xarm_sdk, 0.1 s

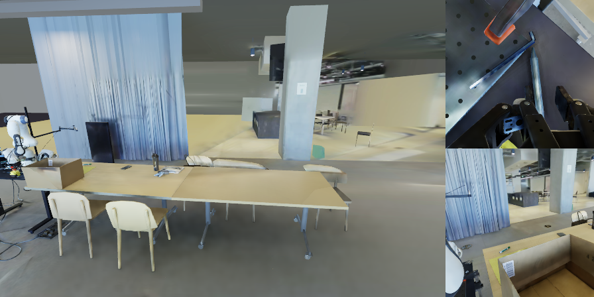R 125 -195 106, 23 26 -94, 70 -71 -3, 31. Camera 2949 -2300 1130, -14 95 -27, 99 14 0
arm.set_servo_cartesian([124.6, -194.9, 105.9, -178.4, -20.6, 43.9])
arm.set_gripper_position(297)

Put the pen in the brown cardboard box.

arm.set_servo_cartesian([128.1, -191.9, 91.9, -179.4, -19.9, 45.7])
arm.set_gripper_position(302)
